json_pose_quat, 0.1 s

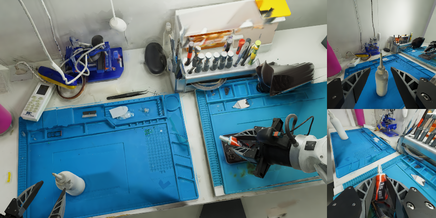R 301 -217 67, 46 60 -65, 81 -58 3, 25. L 250 230 142, 83 -49 -27, -51 -86 0, 50. Camera 95 13 851, 39 -7 -92, -18 -98 0
{"right": {"position": [0.301, -0.217, 0.067], "rotation": [0.177, -0.806, -0.421, -0.376], "gripper": 0.025}, "left": {"position": [0.250, 0.230, 0.142], "rotation": [0.158, 0.770, -0.210, 0.582], "gripper": 0.050}}

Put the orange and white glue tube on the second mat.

{"right": {"position": [0.257, -0.244, 0.055], "rotation": [0.176, -0.795, -0.484, -0.320], "gripper": 0.000}}
